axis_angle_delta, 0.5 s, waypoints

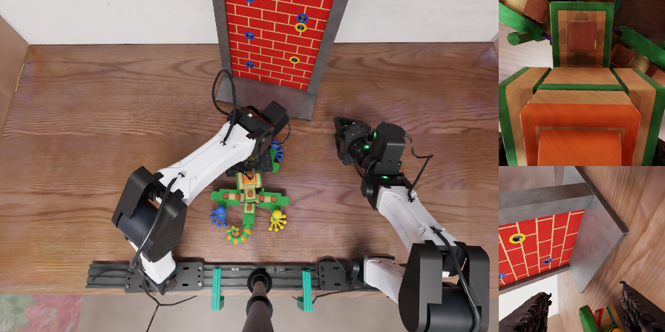R 370 -209 134, 82 31 -49, -47 -14 -87, 46. L 269 34 101, 4 6 -100, 12 -99 -5, 63. Camera 0 21 873, 34 1 -94, 0 -100 -1

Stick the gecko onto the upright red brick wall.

right position: 0.0 0.0 0.0; gripper: 4.6
left position: 0.0 0.0 0.0; rotation: -0.01 -1.00 0.00 0.5; gripper: 5.0
